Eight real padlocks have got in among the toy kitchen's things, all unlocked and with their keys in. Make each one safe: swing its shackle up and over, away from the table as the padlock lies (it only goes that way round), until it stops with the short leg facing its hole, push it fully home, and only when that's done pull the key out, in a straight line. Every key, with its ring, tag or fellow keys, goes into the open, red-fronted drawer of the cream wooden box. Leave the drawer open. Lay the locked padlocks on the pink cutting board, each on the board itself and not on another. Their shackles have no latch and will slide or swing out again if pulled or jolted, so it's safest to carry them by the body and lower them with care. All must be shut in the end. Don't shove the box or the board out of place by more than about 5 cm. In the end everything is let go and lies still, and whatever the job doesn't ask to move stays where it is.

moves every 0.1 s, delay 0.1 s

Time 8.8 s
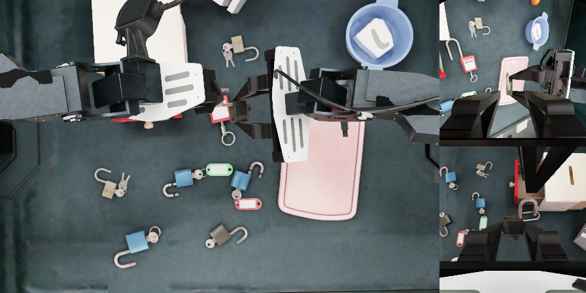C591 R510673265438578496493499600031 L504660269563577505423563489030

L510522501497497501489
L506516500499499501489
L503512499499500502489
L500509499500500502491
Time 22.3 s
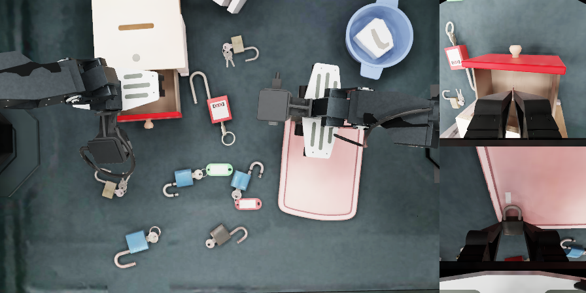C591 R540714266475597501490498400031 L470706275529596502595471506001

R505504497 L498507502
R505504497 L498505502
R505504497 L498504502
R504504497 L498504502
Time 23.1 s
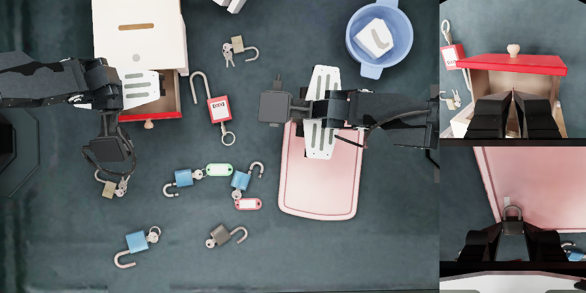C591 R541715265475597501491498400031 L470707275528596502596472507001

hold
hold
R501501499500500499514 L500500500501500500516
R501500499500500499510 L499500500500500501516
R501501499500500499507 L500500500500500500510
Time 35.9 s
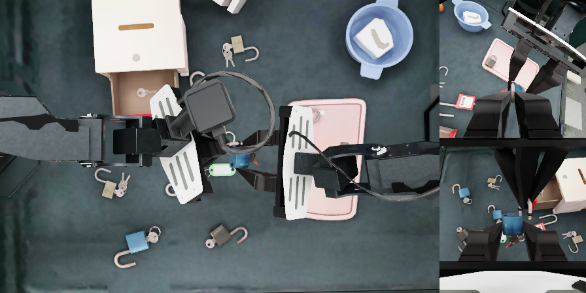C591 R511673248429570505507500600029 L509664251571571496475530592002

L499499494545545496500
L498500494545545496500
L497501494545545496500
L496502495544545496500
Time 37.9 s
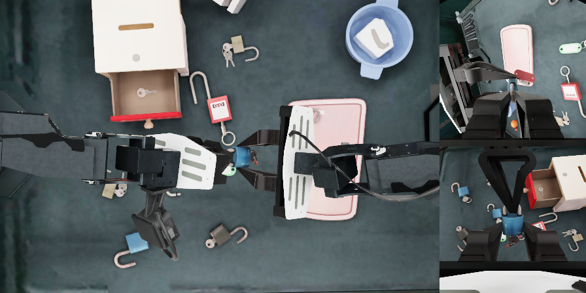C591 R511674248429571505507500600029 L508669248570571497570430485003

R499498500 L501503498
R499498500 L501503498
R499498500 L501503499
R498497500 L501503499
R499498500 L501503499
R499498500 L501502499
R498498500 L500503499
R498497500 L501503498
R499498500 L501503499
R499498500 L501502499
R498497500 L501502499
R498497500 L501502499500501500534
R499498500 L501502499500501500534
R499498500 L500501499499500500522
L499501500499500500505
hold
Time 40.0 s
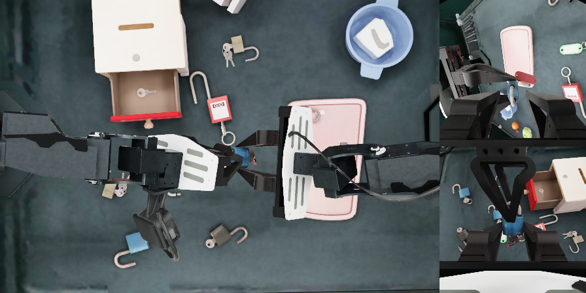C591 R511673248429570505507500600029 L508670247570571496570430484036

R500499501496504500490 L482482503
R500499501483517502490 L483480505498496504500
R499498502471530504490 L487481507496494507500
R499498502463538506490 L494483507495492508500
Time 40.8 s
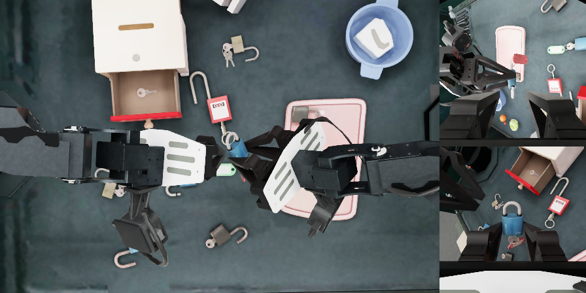C591 R510672249427568506560560553029 L501661249562579497578438494036

R503504500455540506490 L501499502
R503502499455540507490 L502499502
R503502498455539507490 L502497502
R502502498454538507490 L501499502
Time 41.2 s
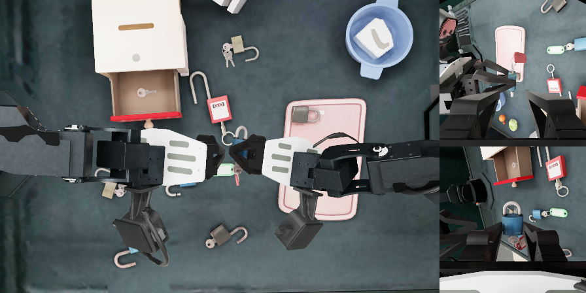C591 R510673250425566506561572468029 L501661250561579497579439495036

R503503497454537507490
R503502497453537507490
R503502497453537507490
R502503497456534506490
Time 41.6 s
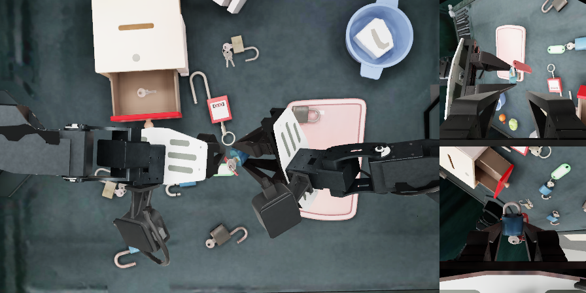C591 R511673249423564504531542415029 L501661250561579497579439495036

R502502497459531505490
R503503497474520503490
R503502498487510502490
R503502498495503501490
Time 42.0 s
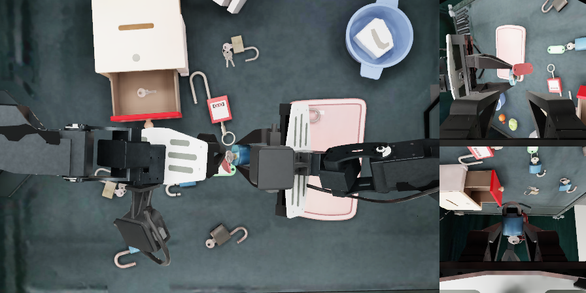C591 R511673249422562504497502400029 L502661250561579497579439495036

R502502497
R502502497
R503503497
R503503498
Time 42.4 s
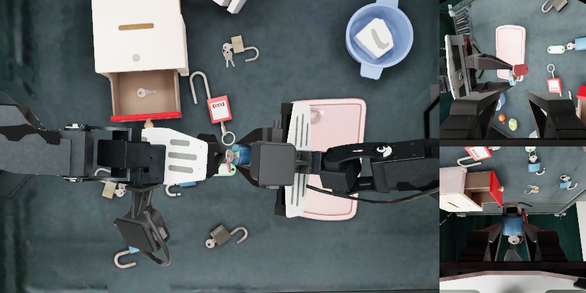C591 R511673248421562503495499400029 L502661250561579497579439495036

R502501498
R501500498
R500501498
R501501498
hold
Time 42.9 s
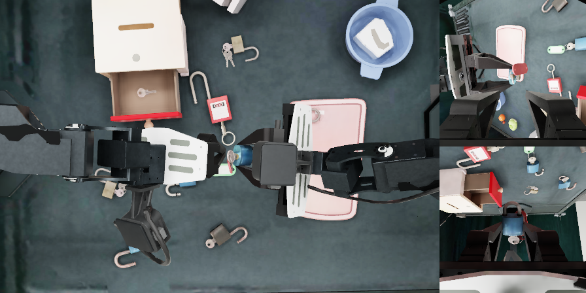C591 R511673248421562503495498400029 L502661250561579497579439495036

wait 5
L505507500500500500494
L510513500500500500494
L513519500500500500489
L514520499499500500489
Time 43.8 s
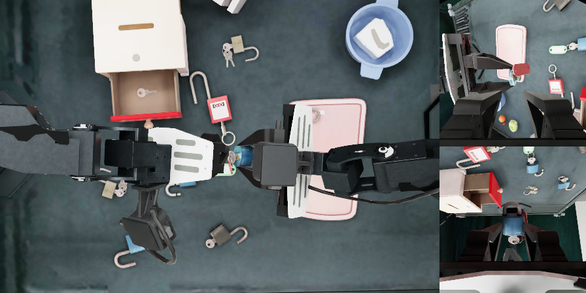C591 R511674248421562503495498400029 L504663250562579497579438495030

L512518498500500501489
L509517499500500501489
L505512499500500501490
L502505499500500500492
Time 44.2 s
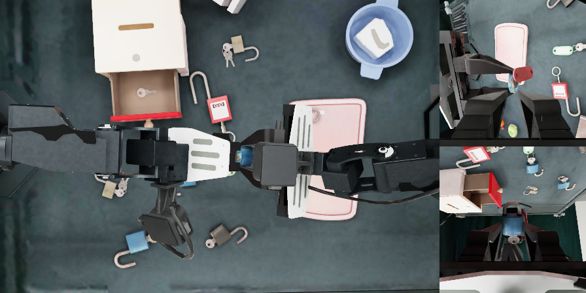C591 R511674248421562503495498400029 L508668250561579497579439496013

L500503499500500500494
L500503499500500500495
L499503499
L499502499
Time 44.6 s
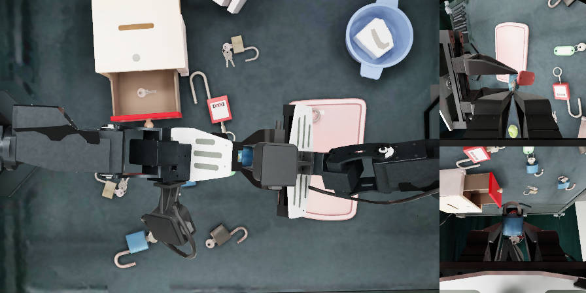C591 R511674248421562503495498400029 L509669250562579497579438496002

L498501499
L497499499
L494495500500500501504
L491491500
L486484501
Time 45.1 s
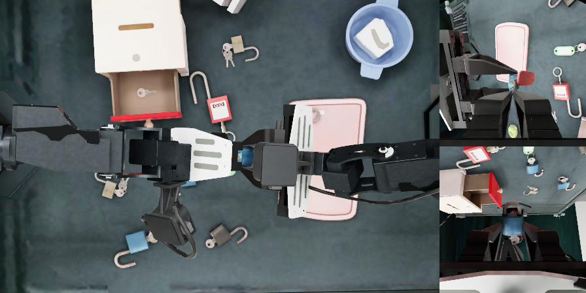C591 R511674248421562503495498400029 L508668250562579497579438496002

L483479501
L483477501
L484477501
L490483501
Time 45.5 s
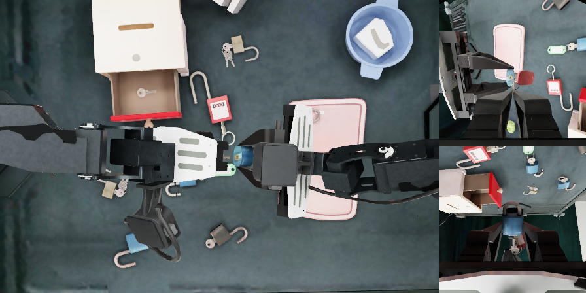C591 R511674248421562503495498400029 L503664250560580497580440496002

L495488500
L498492500
L500493500
L500493500
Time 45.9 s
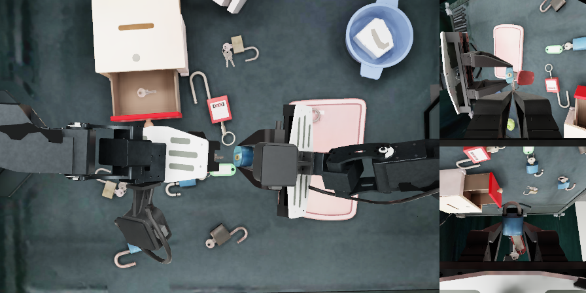C591 R511674248421562503495498400029 L501662250560580497580440496002

L499493499
L500494500
L500496500
hold
hold
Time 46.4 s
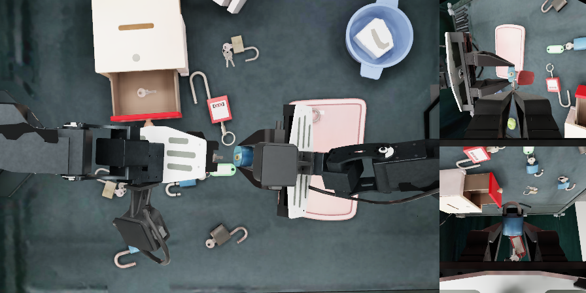C591 R511674248421562503495498400029 L501660250561579497579439496002

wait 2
R504506506501502496490 L497503505501500501490
R509513512502503493490 L494507512501499503500
R523527525504506484490 L486515525502497507500
R537540536505508476490 L479524536502496512500
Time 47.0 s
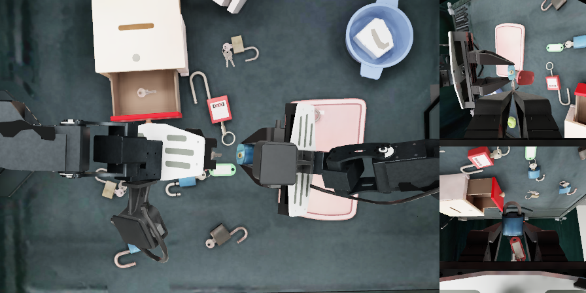C591 R514677250427568506493502400029 L499661253559581499581441496001

R552548538503508469490 L470531544502495515500
R560549535500508466490 L463535547502494518500
R568546524495506464490 L459536544500494518500
R572542516492503464490 L458537540499494518500
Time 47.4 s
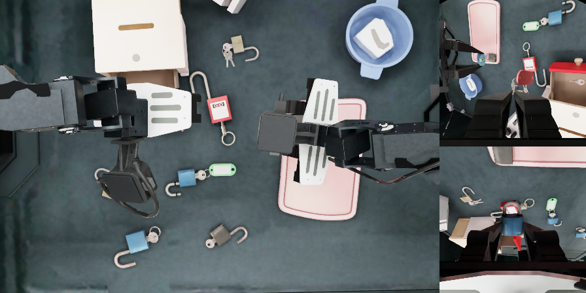C591 R530691261453587513488509401029 L490669267546589503589454500001

R568537505489501467490 L462540532498495515500
R563533498488500470490 L467543523498496513500
R547531495489500478490 L477546514498498509500
R535531495491500484490 L485549507498499507500
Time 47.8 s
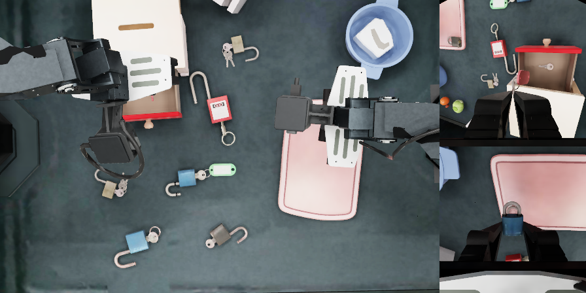C591 R553703264491600503492502400029 L477682278531595504595469506001

R520528497495500490490 L491550503499500505500
R513526499497501494490 L492548500499500503500
R508523500499501497490 L493542499499500503500
R506520501 L493535499499500503500
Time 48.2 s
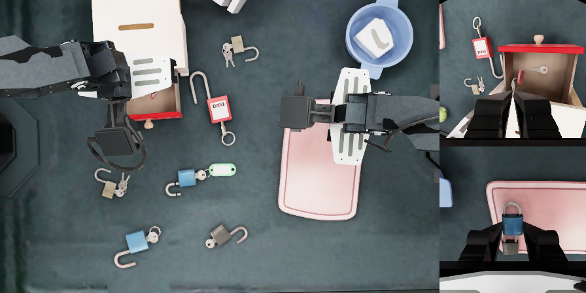C591 R556710263498600499492499400029 L476694278530595503595470506001

R506516501 L493527499499500503500
R506512502 L493520500499500503500
R507509501 L493514499499500503500
R508507501500501497490 L494511500499500503500
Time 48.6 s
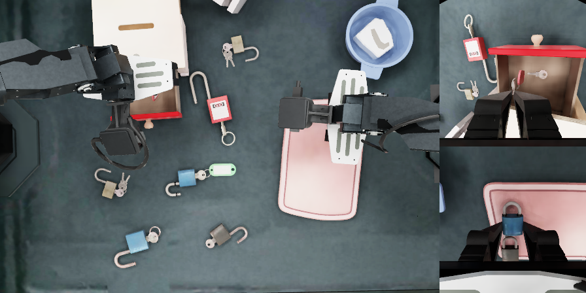C591 R556713263497600499492499400029 L476699278530595503595470506001

R507506501499501497490 L494511499499500503500
R506505501499501497490 L494510499499500503500
R507505501500500497490 L494510500499500503500
R506504502 L495507500
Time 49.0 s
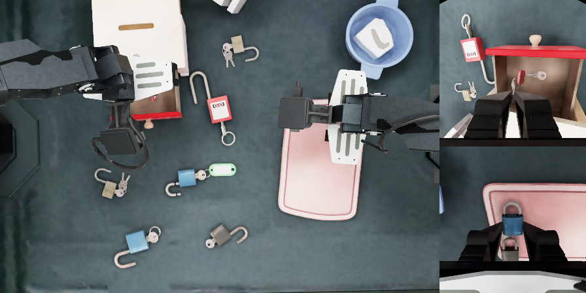C591 R557714263498600499492499400029 L475701278529596503596471507001

R505503502 L497505499
R504503501 L499503500
R502502500
hold
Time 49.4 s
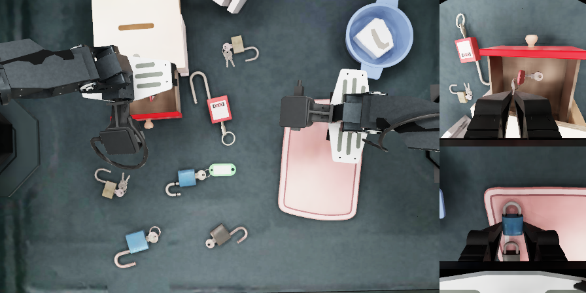C591 R558715263500600499491499400029 L475702278528596502596472507001

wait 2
R500500500500500500514 L500500500500500500516
R500500500500500500511 L500500500500500500516
R500500500500500500509 L500500500500500500511
hold
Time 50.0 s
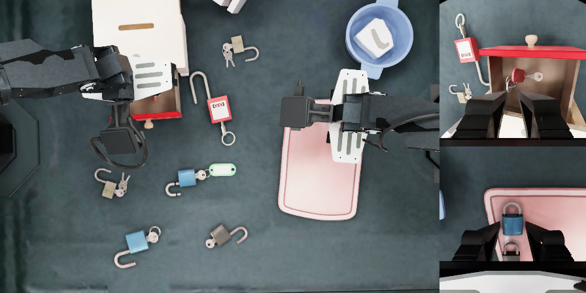C591 R558715263500600499491499400039 L475702278527596502596472507016

hold
hold
hold
hold
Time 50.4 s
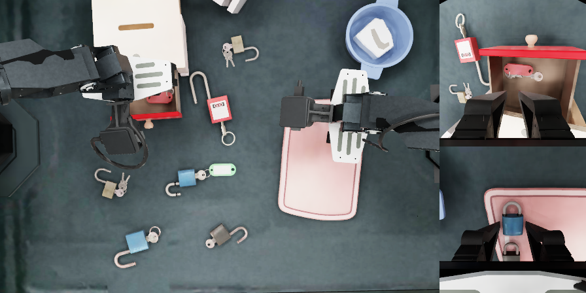C591 R558715263500600499491499400039 L475702278528596502596472507016

hold
R500494500 L500496500
R499488500 L500492500
R489476501501490502500 L502482500
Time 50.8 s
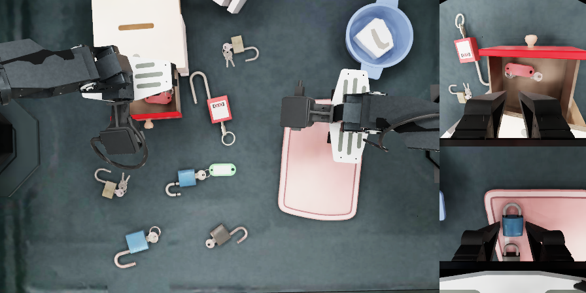C591 R559715263502600499491499400039 L474702278527596502596473507016

R479466503503480503500 L504471501
R462467504506463504500 L506460501
R451471502508450504500 L505455501501498497500
R442481499511441503500 L506449502501494493500
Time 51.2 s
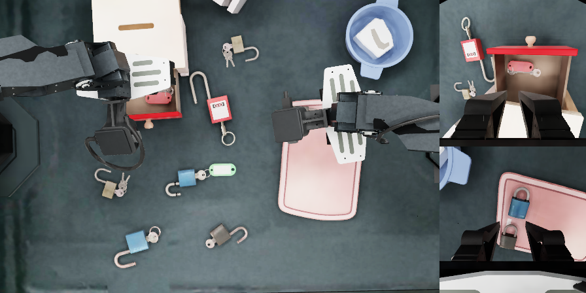C591 R552706265500600503524503403039 L474695278526597502596474507016

R438487497512438502500 L507445502502491491500
R437492493513436501500 L508439501501486486500
R436493490514437500500 L508435500501483483500
R438494487514440499500 L507436498499483481500
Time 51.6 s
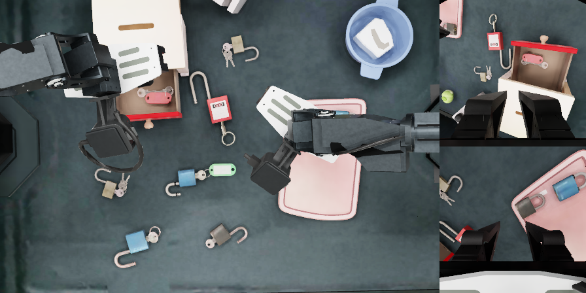C591 R530704264492598517591514461039 L476675279537593508590462523016

R440493485514443499500 L505440498499483480500
R455493487511459500500 L503453498499487484500
R467493489508472501500 L503464497499492488500
R481493493504486502500 L504477498499496493500
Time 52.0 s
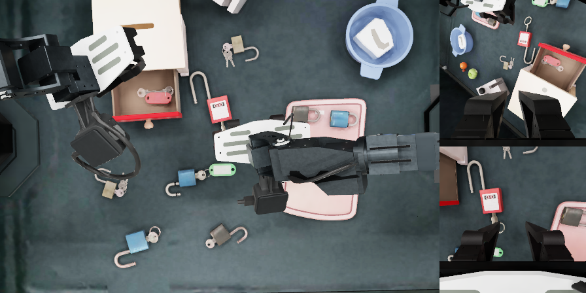C591 R514704260484596524598512518039 L476661279550585515577448538016

R488492495502494502500 L504485498500498495500
R492492496 L503490498500499497500
R493492495 L503491498
R495492495 L503492497
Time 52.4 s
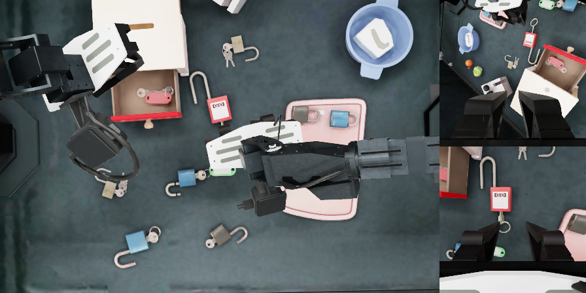C591 R513704260483595525597511522039 L476659279552584516575447539016

R495491495 L503492498
R496493496 L502493498
R498495498 L502495499
R498496499 L501498500
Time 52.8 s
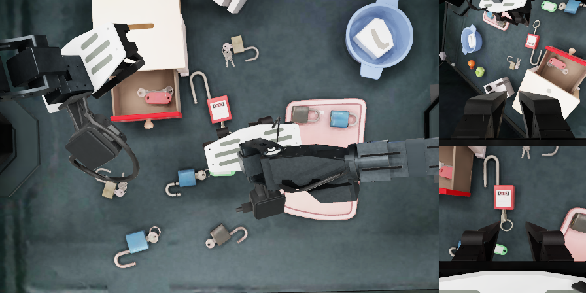C591 R512703259482595525596512523039 L477657279553583516574445539016

R499496500
R499497501
R500498500
hold
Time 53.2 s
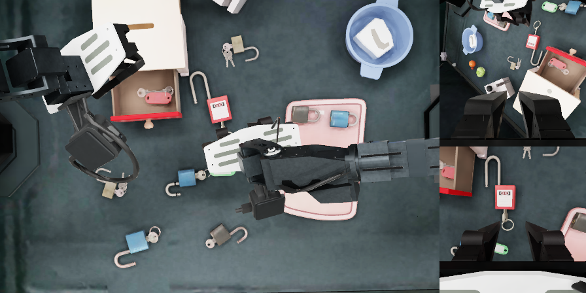C591 R512703259482595525596513523039 L477657279553583516574445539016

R499498500
hold
hold
R496502505497501497516
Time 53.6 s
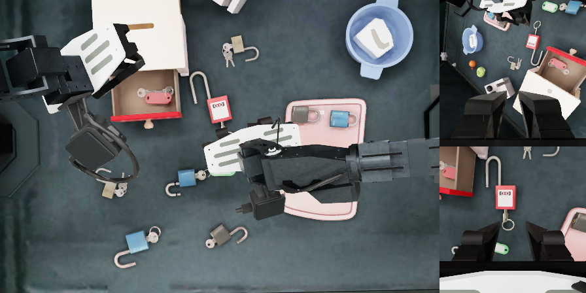C591 R511702259481595525596513523039 L477657279554583516574445539016

R493503510494502494516
R486512520488503488508
R483520529482503484500
R485522527483502486500
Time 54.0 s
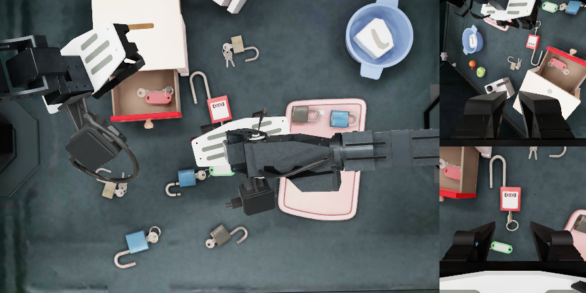C591 R507703261489598516597507524054 L477657279554583516574445539016

R490523520486502490500
R495521510491501495500
R499519503495501497500
R501519502
